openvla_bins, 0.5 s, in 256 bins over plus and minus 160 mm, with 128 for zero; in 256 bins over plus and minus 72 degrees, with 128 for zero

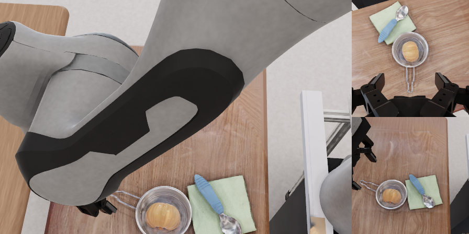R -86 105 700, 32 54 78, -37 83 -42, 85. Camera 792, 0 -45 -89

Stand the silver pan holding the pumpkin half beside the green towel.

128 128 128 128 128 128 255
